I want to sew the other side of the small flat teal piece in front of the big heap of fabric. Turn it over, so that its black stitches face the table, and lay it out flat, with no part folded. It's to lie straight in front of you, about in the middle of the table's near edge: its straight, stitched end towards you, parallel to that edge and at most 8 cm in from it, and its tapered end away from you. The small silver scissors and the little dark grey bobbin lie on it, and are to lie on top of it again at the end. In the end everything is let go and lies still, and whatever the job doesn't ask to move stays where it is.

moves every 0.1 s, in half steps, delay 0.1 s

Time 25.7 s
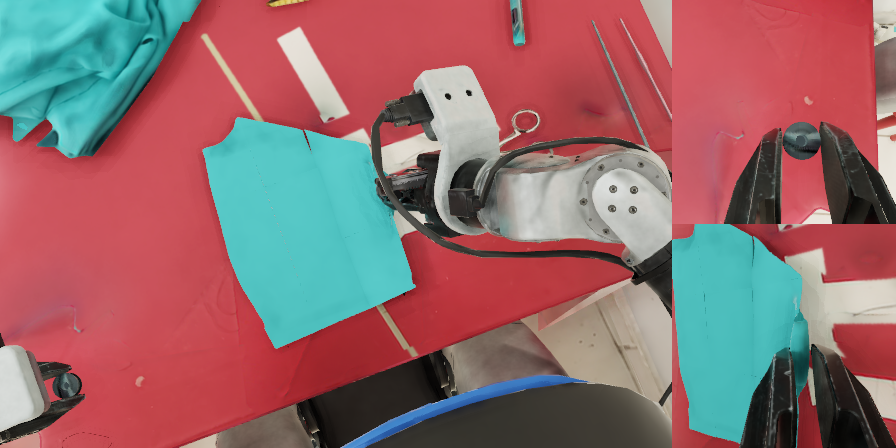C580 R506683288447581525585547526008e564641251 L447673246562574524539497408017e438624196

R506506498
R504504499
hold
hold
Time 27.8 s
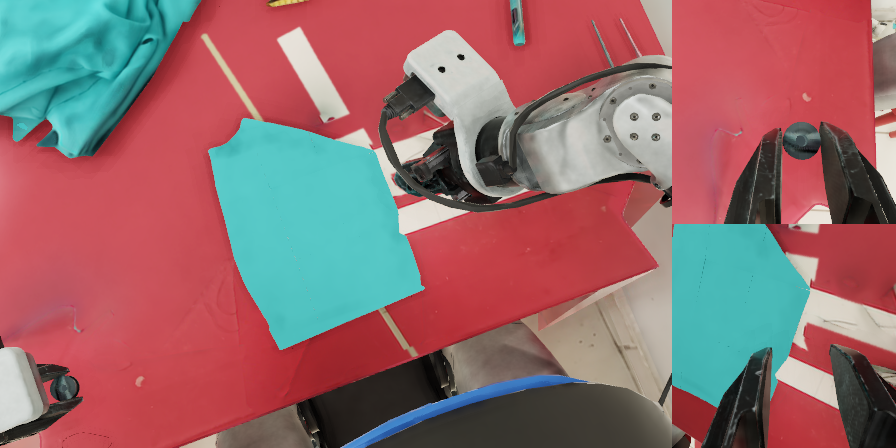C580 R511678291452588508567530568029e567630266 L448673245563574524539497408017e437622197

R535508505512438476500 L497498503
R533506508512438476500
R534506510513436478505 L519500516
R534508510515438477505 L539502529500502500490e493496514
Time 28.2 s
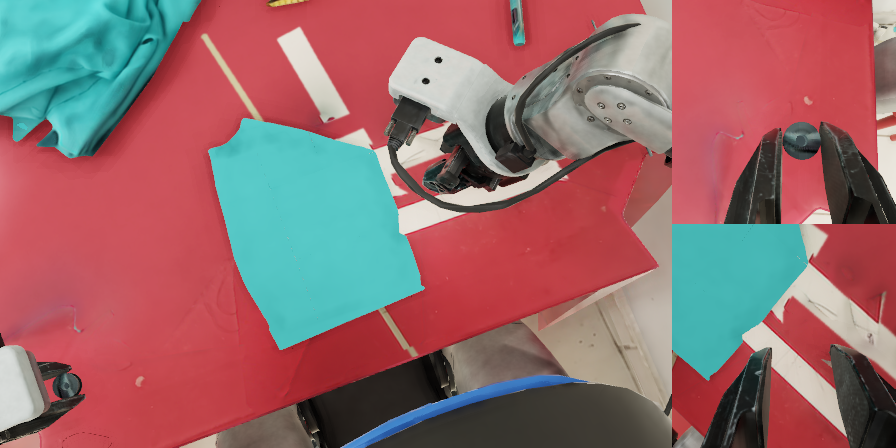C580 R515678291461592498543520588031e567623273 L448673246562574525539497408017e437622198

R532506510515438479505 L572502551500506500490e495508526
R530504513515436479500 L594506564498506499490
R531504515515436479500 L608508573496506501490
R531504517515436477500 L608510571494506502490
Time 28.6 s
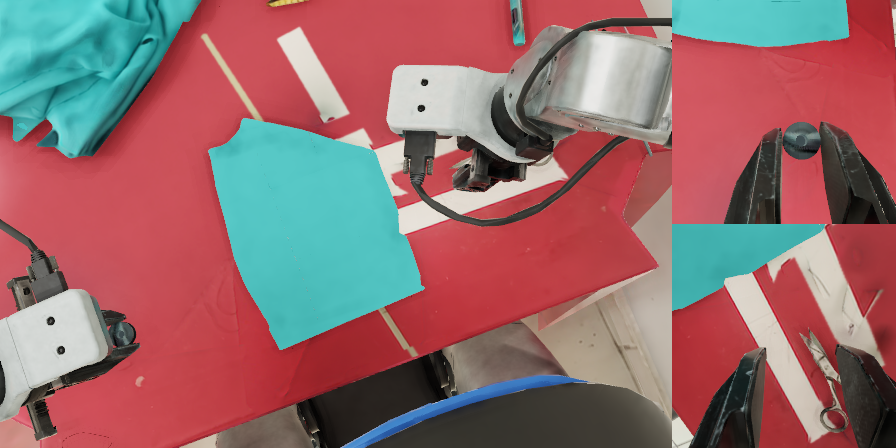C580 R520679291477597492502509600035e565614279 L465672261564573524536499407017e437627207

R531504517515436479500 L607512569495506503490
R532502518517436479500 L605512567495506503490
R525510516514450484508 L584512552495506505490
R519518516511464489508 L562512539495504505490
